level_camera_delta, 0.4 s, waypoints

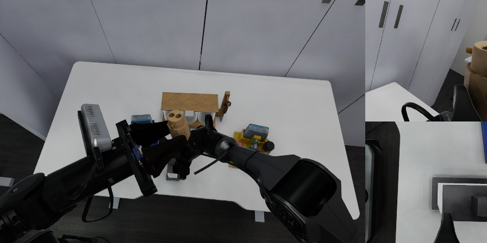R -23 731 198, -33 95 0, 5 2 100, 56. L -14 340 137, 89 -2 46, 43 -34 -83, 30. Camera 858, 0 91 42, 100 0 0

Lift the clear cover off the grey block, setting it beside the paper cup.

R490513506502502502500 L503496495501503498470
